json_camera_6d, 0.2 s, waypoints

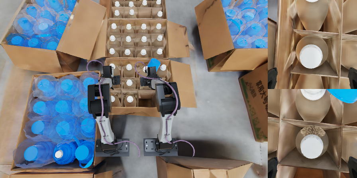R 115 -65 1062, -6 -10 99, 99 -10 5, 90. L -173 -69 1045, -4 -11 99, 100 -7 3, 90. Camera 1388, 1 -33 -94
{"right": {"position": [0.115, -0.065, 1.062], "rotation": [-0.090, -0.990, -0.109, 0.994, -0.096, 0.045], "gripper": 0.090}, "left": {"position": [-0.173, -0.069, 1.045], "rotation": [-0.068, -0.992, -0.110, 0.997, -0.072, 0.035], "gripper": 0.090}}

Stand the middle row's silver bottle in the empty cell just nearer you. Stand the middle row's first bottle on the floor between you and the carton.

{"right": {"position": [0.113, -0.064, 1.090], "rotation": [-0.090, -0.989, -0.116, 0.994, -0.096, 0.046], "gripper": 0.090}, "left": {"position": [-0.176, -0.068, 1.073], "rotation": [-0.067, -0.991, -0.116, 0.997, -0.072, 0.034], "gripper": 0.090}}
